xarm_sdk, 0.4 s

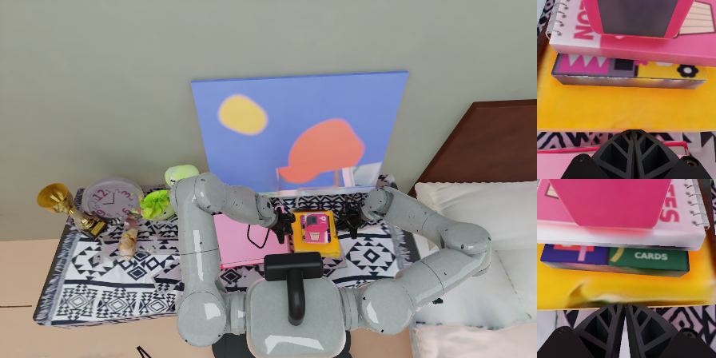R 366 -230 132, 0 53 -85, 100 0 0, 0. L 360 -42 127, 0 -52 -85, -100 -2 1, 0. Camera -132 46 1303, 54 0 -84, -4 -100 -2
right.set_servo_cartesian([365.6, -230.0, 132.1, -179.8, -31.7, 89.6])
right.set_gripper_position(0)
left.set_servo_cartesian([359.6, -41.6, 127.3, 179.5, -31.6, -88.7])
left.set_gripper_position(0)

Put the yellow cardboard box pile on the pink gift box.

right.set_servo_cartesian([379.1, -123.1, 142.0, -180.0, -33.0, 94.3])
left.set_servo_cartesian([365.2, 50.3, 139.3, 180.2, -32.9, -85.7])
